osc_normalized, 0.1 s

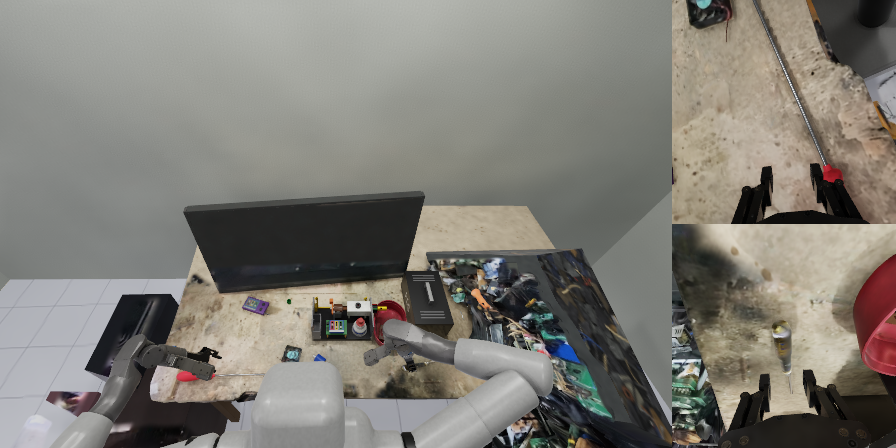R 293 -320 67, 5 -34 -94, 99 13 1, 32. L 294 362 70, 17 -47 -87, -89 31 -34, 37. Camera -82 -40 1149, 70 -2 -72, -2 -100 1

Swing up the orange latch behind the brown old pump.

[0.000, 0.000, 0.000, 0.000, 0.000, 0.000, 0.13, -0.014, 0.033, -0.009, -0.003, 0.053, 0.050, -0.04]
